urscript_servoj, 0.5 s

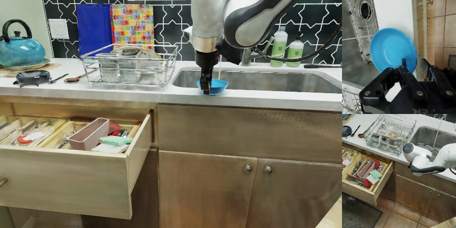R joints 7 8 10 -124 -38 136 9, 582 104 31, 26 -37 -89, -51 73 -45, 37. Camera 40 709 271, 71 -58 -39, -63 -78 0
servoj([0.1257, 0.1468, 0.1824, -2.1590, -0.6662, 2.3748, 0.1514])
rq_move(148)

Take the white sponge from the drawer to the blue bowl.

servoj([0.1358, 0.0905, 0.2192, -2.1361, -0.6053, 2.2914, 0.1200])
rq_move(145)
